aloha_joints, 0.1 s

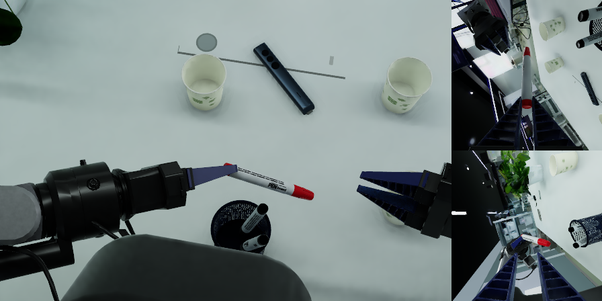R joints -18 -52 8 -75 -138 81 -85, 365 -186 265, 24 96 -13, -24 -7 -97, 31. L joints -45 72 -70 -129 -48 11 94, 348 -7 268, 41 -86 -30, 19 40 -90, 16. Camera 52 -55 1140, 35 6 -94, 17 -99 0
[-0.780, 1.255, -1.226, -2.252, -0.843, 0.198, 1.640, 0.16, -0.318, -0.905, 0.139, -1.301, -2.407, 1.410, -1.490, 0.30]

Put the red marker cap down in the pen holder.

[-1.122, 1.341, -1.465, -2.270, -0.658, 0.175, 1.744, 0.00, -0.318, -0.905, 0.139, -1.300, -2.407, 1.411, -1.491, 0.30]
